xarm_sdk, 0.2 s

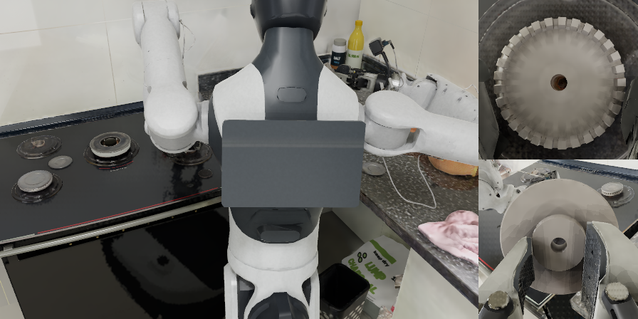R 312 -199 314, 42 91 7, 90 -40 -19, 28. L 443 242 12, 69 -22 -69, -34 -94 -3, 69. Camera -937 144 856, 83 -4 -55, -5 -100 0
right.set_servo_cartesian([312.2, -199.0, 314.3, -69.9, -78.3, -44.4])
right.set_gripper_position(199)
left.set_servo_cartesian([443.0, 242.5, 12.4, -177.2, -46.2, -21.8])
left.set_gripper_position(490)

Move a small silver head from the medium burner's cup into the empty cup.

right.set_servo_cartesian([312.1, -199.1, 314.4, -70.0, -78.3, -44.3])
right.set_gripper_position(0)
left.set_servo_cartesian([443.9, 242.5, 8.5, -177.2, -46.3, -21.8])
left.set_gripper_position(202)
